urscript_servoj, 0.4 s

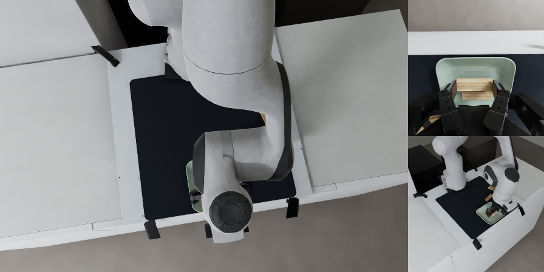R joints 29 11 -18 -148 6 146 -49, 377 68 39, -22 -4 -97, 17 -99 1, 59. Camera 480 46 944, -26 -2 -97, -2 100 -1
servoj([0.5079, 0.1959, -0.3088, -2.5879, 0.1055, 2.5489, -0.8538])
rq_move(77)

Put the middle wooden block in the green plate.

servoj([0.4876, 0.2374, -0.2904, -2.5888, 0.1455, 2.6105, -0.8921])
rq_move(198)
